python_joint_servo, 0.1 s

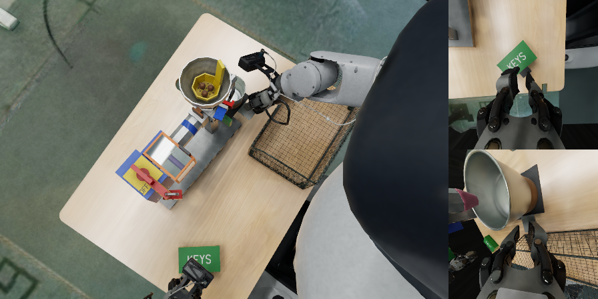R joints -100 -59 77 -104 -22 29 37, 336 -213 119, 46 31 -83, -35 -79 -50, 16. L joints 49 -20 -1 -99 81 -29 6, 207 256 125, -2 -54 -84, -99 9 -4, 11. Camera 220 101 1107, 11 -17 -98, -84 -54 0
right.servo_j([-1.738, -1.023, 1.351, -1.821, -0.385, 0.506, 0.647])
right.gripper.move(0.016)
left.servo_j([0.848, -0.341, -0.013, -1.721, 1.418, -0.509, 0.102])
left.gripper.move(0.011)

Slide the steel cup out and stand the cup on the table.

right.servo_j([-1.752, -0.957, 1.341, -1.820, -0.415, 0.357, 0.624])
right.gripper.move(0.033)
left.servo_j([0.880, -0.256, -0.024, -1.755, 1.347, -0.430, 0.220])
left.gripper.move(0.020)
